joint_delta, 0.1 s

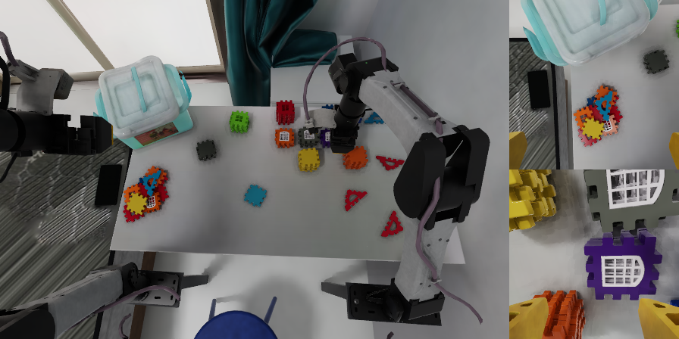R joints 16 130 111 -73 0 -71, 415 -191 60, -4 -1 -100, 100 -5 -4, 60. L joints 12 76 97 -83 6 12, 273 348 309, 47 0 -88, -2 -100 -1, 94. Camera 54 -5 719, 36 6 -93, 6 -100 -4

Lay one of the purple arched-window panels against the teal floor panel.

R504506515509504489499
